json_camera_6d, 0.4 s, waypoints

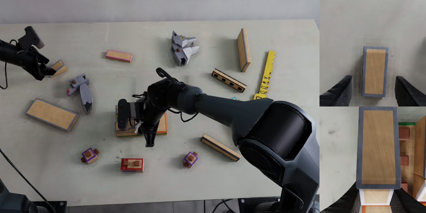R -55 63 714, -30 44 85, -8 -90 44, 31. L -389 -141 806, 38 12 92, 58 74 -34, 51. Camera 717, 2 -44 -90
{"right": {"position": [-0.055, 0.063, 0.714], "rotation": [-0.952, -0.065, -0.300, -0.076, -0.897, 0.435], "gripper": 0.031}, "left": {"position": [-0.389, -0.141, 0.806], "rotation": [0.717, -0.663, -0.217, 0.582, 0.740, -0.337], "gripper": 0.051}}

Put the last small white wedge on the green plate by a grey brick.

{"right": {"position": [-0.054, 0.066, 0.719], "rotation": [-0.954, -0.069, -0.291, -0.068, -0.898, 0.436], "gripper": 0.000}, "left": {"position": [-0.389, -0.141, 0.806], "rotation": [0.717, -0.663, -0.217, 0.582, 0.740, -0.337], "gripper": 0.052}}
